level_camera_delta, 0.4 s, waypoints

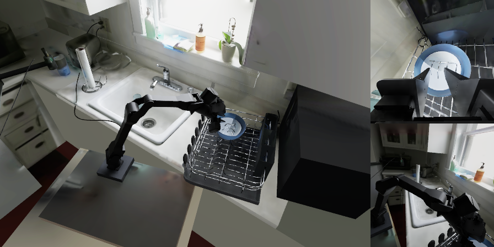R 197 826 845, 75 63 20, -3 34 -94, 30. Camera 1000, 0 71 70, 100 0 0

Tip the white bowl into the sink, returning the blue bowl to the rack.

R517516421484507502501
